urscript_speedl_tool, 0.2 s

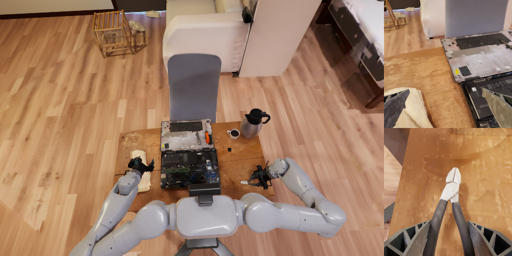R 348 1237 325, -49 87 -7, -12 2 99, 40. L -294 1120 432, 14 57 81, 98 0 -18, 83. Camera 1285, -2 87 50, 100 2 0

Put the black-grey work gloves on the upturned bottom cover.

speedl(in_tool([0.041, 0.000, -0.066, -0.01, -0.01, -0.03]), a=5) # right
rq_move(255) # right
speedl(in_tool([0.000, 0.000, 0.000, 0.00, 0.00, 0.00]), a=5) # left
rq_move(0) # left
